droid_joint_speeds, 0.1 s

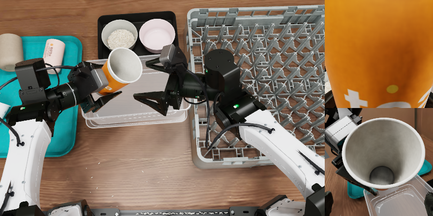R joints 31 86 56 13 -46 1, 318 68 271, 22 95 -21, 94 -27 -22, 93. L joints 10 78 51 -23 58 61, 342 161 219, 50 -77 -39, -87 -43 -26, 68. Camera 33 34 904, 32 0 -95, -1 -100 0

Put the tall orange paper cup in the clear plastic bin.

[0.25, 0.43, 0.29, 0.23, 0.24, 0.12, 0.00, 0.00, 0.00, 0.00, 0.00, 0.00, 0.00, 0.30]
